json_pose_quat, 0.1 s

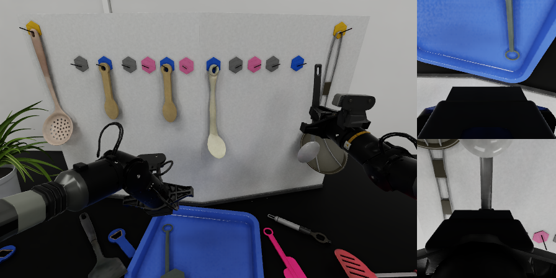R 522 -324 370, 99 9 14, -8 100 -1, 17. L 425 69 157, 50 -23 -84, 8 97 -21, 32. Camera 1 -12 549, 90 -4 -43, -5 -100 0
{"right": {"position": [0.522, -0.324, 0.370], "rotation": [0.753, -0.032, 0.656, 0.028], "gripper": 0.017}, "left": {"position": [0.425, 0.069, 0.157], "rotation": [0.263, 0.011, 0.958, -0.115], "gripper": 0.032}}

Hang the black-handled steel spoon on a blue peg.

{"right": {"position": [0.528, -0.314, 0.399], "rotation": [0.787, -0.038, 0.613, 0.052], "gripper": 0.000}, "left": {"position": [0.397, 0.079, 0.089], "rotation": [0.144, -0.050, 0.988, -0.018], "gripper": 0.033}}
